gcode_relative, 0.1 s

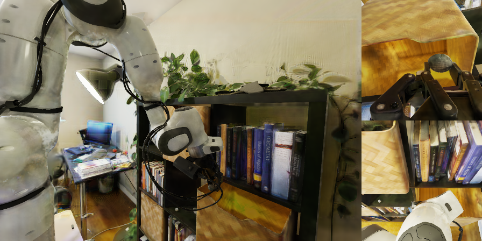R 525 -159 350, 42 -12 -90, 27 96 0, 37. Camera 16 -450 653, 72 69 -7, 69 -73 2

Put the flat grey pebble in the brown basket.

G91 G1 X-0.2 Y0.8 Z0.0 A0.0 B0.0 C0.0 S0.0
